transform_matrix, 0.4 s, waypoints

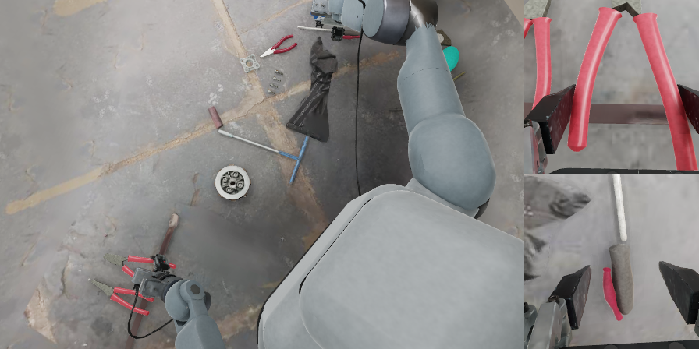R 436 -669 55, 10 -29 -95, 48 -82 31, 60. L 374 331 51, 54 22 -81, 40 -92 2, 81. Camera 156 46 1332, 11 -13 -98, -76 -65 0
right matrix: 0.872 0.477 0.104 0.436 0.486 -0.823 -0.293 -0.669 -0.054 0.307 -0.950 0.055; gripper: 0.060
left matrix: 0.739 0.398 0.544 0.374 0.333 -0.917 0.218 0.331 0.586 0.021 -0.810 0.051; gripper: 0.081

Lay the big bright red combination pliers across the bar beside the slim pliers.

right matrix: 0.873 0.476 0.107 0.437 0.485 -0.822 -0.298 -0.673 -0.054 0.312 -0.949 0.053; gripper: 0.059
left matrix: 0.733 0.396 0.553 0.378 0.331 -0.918 0.220 0.330 0.594 0.022 -0.804 0.052; gripper: 0.040
